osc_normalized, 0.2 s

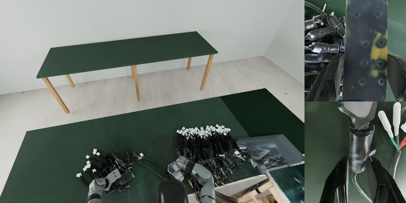R 291 -21 15, 12 21 -97, -66 75 8, 18. L 211 291 113, 29 -48 -82, -84 -54 2, 50. Camera -61 77 1102, 68 0 -73, -2 -100 -2

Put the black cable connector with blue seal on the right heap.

[0.001, -0.012, 0.065, 0.000, -0.002, -0.122, 1.00, 0.000, 0.000, 0.000, 0.000, 0.000, 0.000, 0.82]
